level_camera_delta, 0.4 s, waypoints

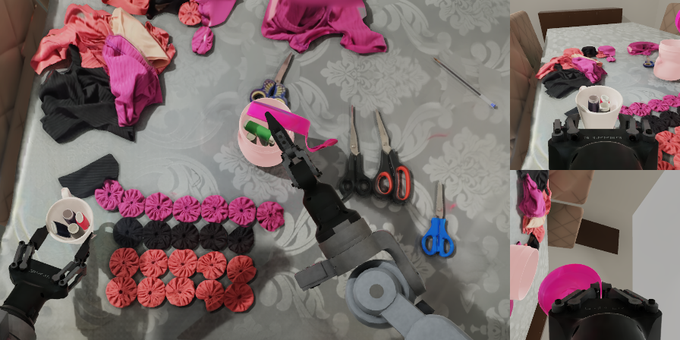R 21 910 377, -52 -13 84, -16 -96 -25, 3. L -293 1058 248, 28 45 85, 94 4 -33, 63. Camera 1137, 0 95 31, 100 0 0

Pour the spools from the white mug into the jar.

R552501455471516537497 L570454559509536520459
